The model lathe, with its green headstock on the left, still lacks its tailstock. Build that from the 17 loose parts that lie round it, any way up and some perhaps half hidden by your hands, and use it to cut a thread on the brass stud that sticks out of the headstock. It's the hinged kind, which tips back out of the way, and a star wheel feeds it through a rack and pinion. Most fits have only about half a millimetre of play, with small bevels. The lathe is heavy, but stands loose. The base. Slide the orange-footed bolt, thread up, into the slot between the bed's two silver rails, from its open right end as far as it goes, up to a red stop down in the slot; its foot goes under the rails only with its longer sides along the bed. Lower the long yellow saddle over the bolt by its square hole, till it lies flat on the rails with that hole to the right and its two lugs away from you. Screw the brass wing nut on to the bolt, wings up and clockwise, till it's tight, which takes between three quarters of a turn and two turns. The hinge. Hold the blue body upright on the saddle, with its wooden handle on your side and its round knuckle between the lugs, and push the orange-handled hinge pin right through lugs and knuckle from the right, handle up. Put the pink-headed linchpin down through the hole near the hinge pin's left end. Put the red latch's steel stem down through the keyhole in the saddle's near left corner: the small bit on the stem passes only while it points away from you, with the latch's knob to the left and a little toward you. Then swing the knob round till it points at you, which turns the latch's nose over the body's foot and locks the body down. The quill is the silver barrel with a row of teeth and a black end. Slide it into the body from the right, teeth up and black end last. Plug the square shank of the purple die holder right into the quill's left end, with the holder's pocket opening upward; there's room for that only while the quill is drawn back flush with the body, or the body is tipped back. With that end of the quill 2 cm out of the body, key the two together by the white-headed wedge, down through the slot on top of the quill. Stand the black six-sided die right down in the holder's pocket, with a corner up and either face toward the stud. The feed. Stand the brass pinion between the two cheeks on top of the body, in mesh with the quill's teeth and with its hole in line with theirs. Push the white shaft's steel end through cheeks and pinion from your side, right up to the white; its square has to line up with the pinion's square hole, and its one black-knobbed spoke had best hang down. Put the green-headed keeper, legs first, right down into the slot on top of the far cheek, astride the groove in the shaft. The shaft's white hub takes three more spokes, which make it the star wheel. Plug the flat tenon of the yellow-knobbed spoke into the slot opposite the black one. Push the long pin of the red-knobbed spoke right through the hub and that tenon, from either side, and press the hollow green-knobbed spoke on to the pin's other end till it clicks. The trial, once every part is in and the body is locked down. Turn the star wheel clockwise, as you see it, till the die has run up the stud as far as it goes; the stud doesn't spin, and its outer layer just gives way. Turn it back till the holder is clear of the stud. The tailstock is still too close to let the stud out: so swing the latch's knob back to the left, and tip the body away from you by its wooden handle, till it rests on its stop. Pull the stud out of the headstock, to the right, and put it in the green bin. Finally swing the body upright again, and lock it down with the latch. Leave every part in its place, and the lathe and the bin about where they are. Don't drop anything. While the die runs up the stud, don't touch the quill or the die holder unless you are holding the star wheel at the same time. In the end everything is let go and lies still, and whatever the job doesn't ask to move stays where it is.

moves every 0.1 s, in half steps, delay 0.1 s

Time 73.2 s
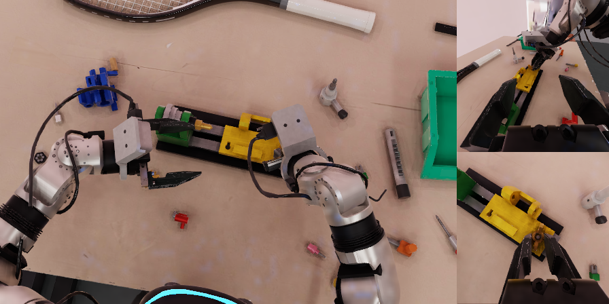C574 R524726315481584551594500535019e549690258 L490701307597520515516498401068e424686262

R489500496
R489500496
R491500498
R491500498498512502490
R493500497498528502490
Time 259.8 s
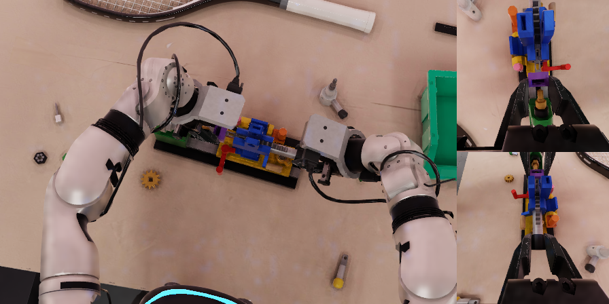C574 R528718310432570520528500596020e560669259 L499719319548587484469500405028e458671286

L504500497
hold
L506500499
L508500498
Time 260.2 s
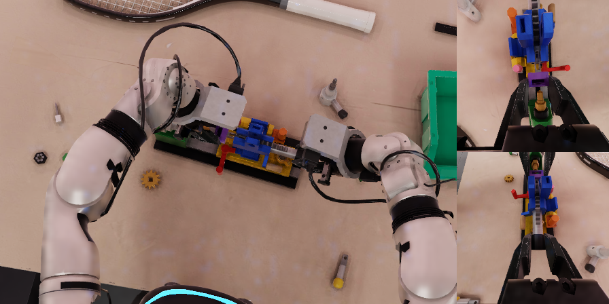C574 R528718310432570520528500596020e560669259 L499719319547587484468500405028e458671286

L508500498
L504500499
hold
hold
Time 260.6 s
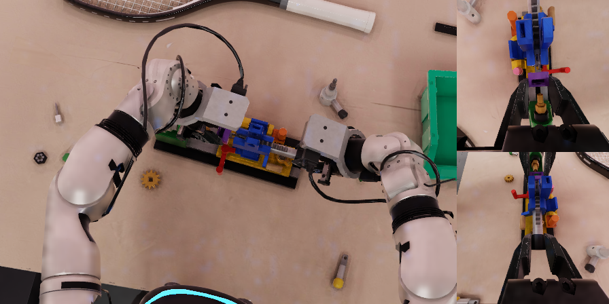C574 R528718310432570520528500596020e559669259 L500719318547587484468500405028e458671286

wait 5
R496500501 L498500500
R491500504 L496500501
R485500505 L494500501
R483500506 L493500504
R485500505 L493500504
R485500505 L493500504
R485500505 L492500502
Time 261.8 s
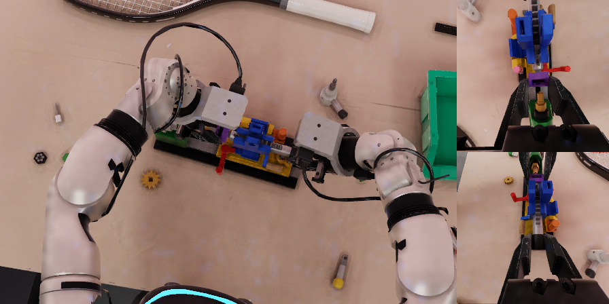C574 R525718311432570520528500596020e559669260 L499719319547587484469500405028e458671286

R485500505 L492500502
R489500504 L494500501
R492502502 L496502501
R494502501
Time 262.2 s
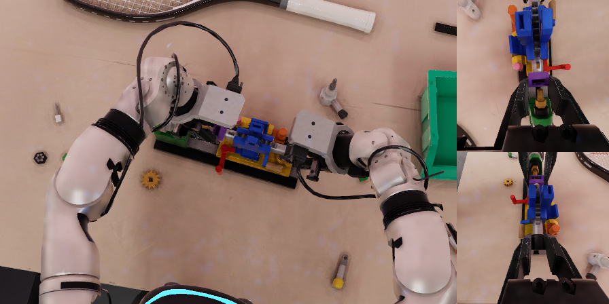C574 R524718312432570520528500596020e558668260 L498719319547587484469499405028e458671286

R496502501
R496500501
R496500501
hold
